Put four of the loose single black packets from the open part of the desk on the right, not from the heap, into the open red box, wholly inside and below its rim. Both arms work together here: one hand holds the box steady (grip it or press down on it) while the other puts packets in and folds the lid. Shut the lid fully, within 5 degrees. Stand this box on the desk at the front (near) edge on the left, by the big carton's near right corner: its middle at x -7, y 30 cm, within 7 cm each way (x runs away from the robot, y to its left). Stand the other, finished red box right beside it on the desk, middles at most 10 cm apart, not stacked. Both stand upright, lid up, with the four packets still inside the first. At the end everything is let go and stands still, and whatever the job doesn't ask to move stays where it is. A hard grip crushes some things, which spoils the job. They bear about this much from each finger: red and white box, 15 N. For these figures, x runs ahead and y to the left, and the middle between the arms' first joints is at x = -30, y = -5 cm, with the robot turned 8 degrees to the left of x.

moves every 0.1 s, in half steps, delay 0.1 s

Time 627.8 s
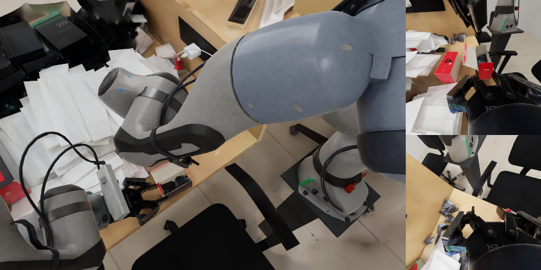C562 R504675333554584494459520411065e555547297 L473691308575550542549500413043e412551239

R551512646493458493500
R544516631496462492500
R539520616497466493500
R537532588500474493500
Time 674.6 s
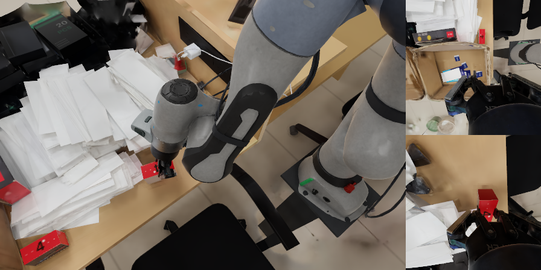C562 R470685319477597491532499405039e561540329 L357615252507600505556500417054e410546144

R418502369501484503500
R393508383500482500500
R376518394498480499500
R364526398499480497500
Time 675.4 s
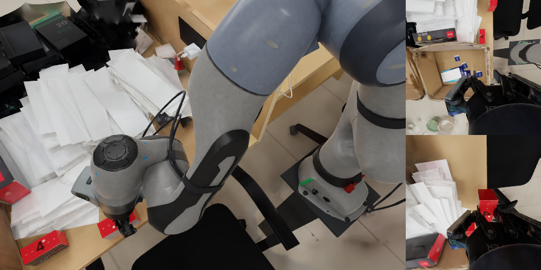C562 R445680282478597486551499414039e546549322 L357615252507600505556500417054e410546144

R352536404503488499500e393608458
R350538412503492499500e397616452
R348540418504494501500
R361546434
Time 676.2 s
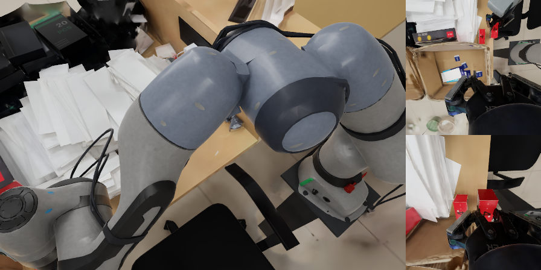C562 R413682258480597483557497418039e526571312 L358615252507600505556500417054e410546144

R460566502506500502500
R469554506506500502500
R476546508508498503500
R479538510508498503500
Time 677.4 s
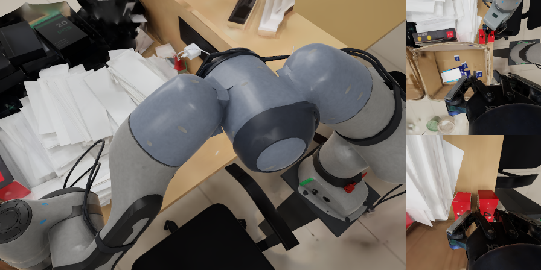C562 R407691257480597485558499418039e521581310 L358615252507600505556500417054e410546144

hold
R503498502
hold
hold
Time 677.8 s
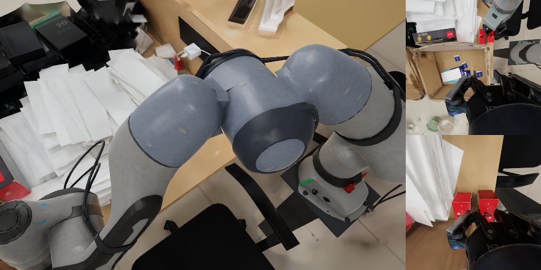C562 R407691258480597485557499418039e520582310 L358615252507600505556500417054e410546144

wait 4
R503498499
R504498501
R504498501
R504498501500500500508
R504498501500500500508
R504498501501500498508
R504496501
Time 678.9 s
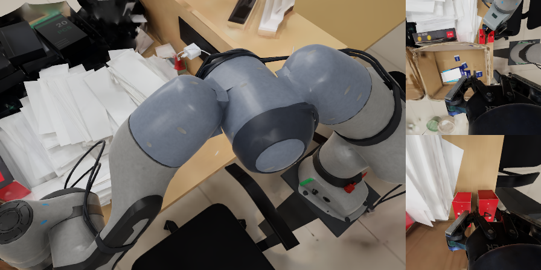C562 R407691257479597485557499418047e520582310 L358615252507600505556500417054e410546144

R503496502
R503498502
R503498502
R503500502
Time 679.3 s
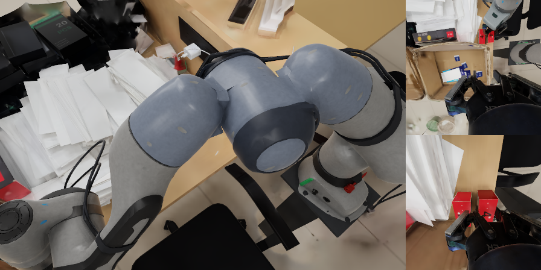C562 R407691257479597485557499418047e521581310 L358615252507600505556500417054e410546144

hold
hold
R500480500
R500458500
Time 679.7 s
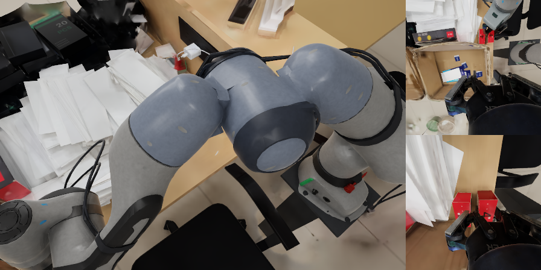C562 R408691258480597485557499418047e521581310 L358615252507600505556500417054e410546144

R500440500
R503430499
R515416503
R525410505
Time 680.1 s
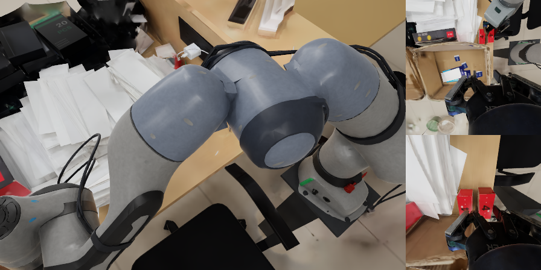C562 R407682258479597487557501418047e523577310 L358615252507600505556500417054e410546144

R533414508
R537422510
R535438509494500498500
R530452506494500498500
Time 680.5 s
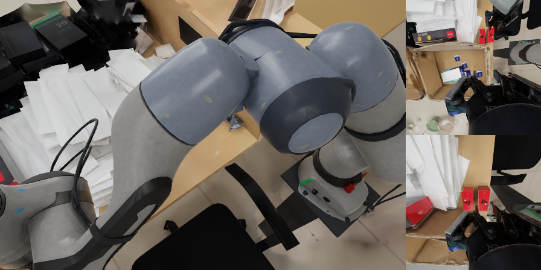C562 R410669260479597488557503418047e527569312 L358615252507600505556500417054e410546144

R523474499492500497500
R516488494492500497500
R510498490491500496500
R506502487491500496500
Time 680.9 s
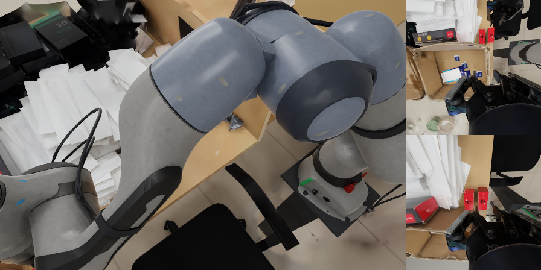C562 R412664262478597489557503418047e531564313 L358615252507600505556500417054e410546144

R502500487491500496500
R502498487491500496500
R500498490494498498500
R497500493
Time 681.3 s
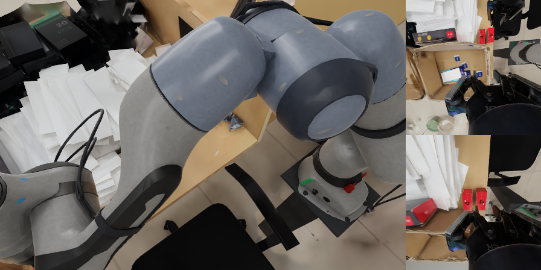C562 R413664261480597487556501417047e531564313 L358615252507600505556500417054e410546144

R496500495
R497502498
R497502498
R497502498
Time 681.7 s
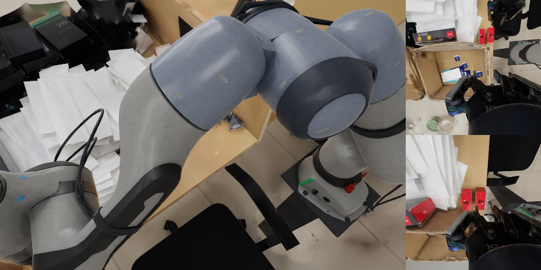C562 R413664261480597486557500418047e531564313 L358615252507600505556500417054e410546144

R496502499
R496502499
R496502499
R496502499
R496502499
R496502499
R496500499
R496500499
R496498499
R497498498
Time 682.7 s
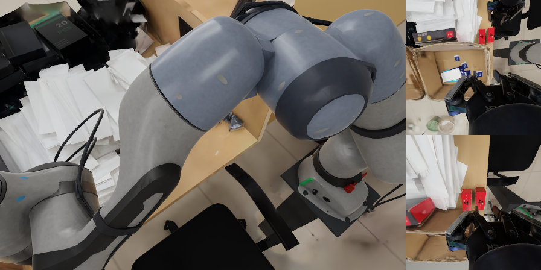C562 R413665261480597486557500418047e531564313 L358615252507600505556500417054e410546144

hold
hold
hold
hold
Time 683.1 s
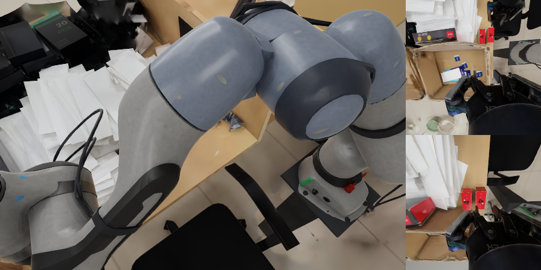C562 R413664261480597485557500418047e530564313 L358615252507600505556500417054e410546144

hold
hold
hold
hold
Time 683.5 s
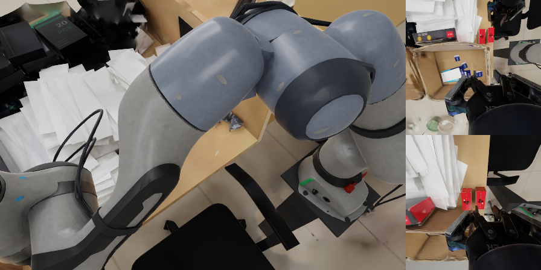C562 R413664261480597485557499418047e530564313 L358615252507600505556500417054e410546144

hold
hold
hold
hold
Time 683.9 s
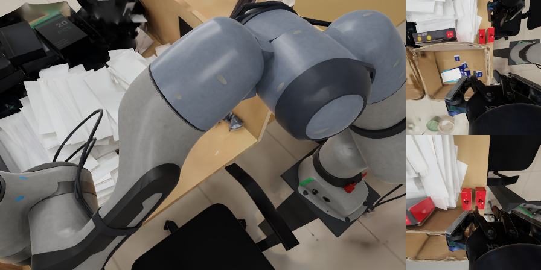C562 R413664261480597485557499418047e530564313 L358615252507600505556500417054e410546144

hold
hold
hold
hold
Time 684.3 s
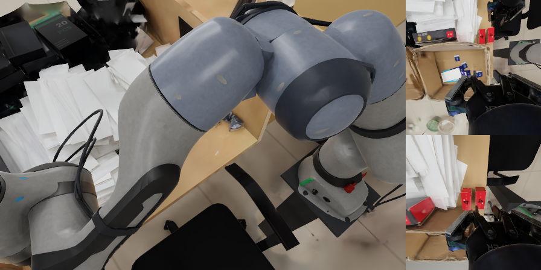C562 R413664260480597485557499418047e530564313 L358615252507600505556500417054e410546144

done
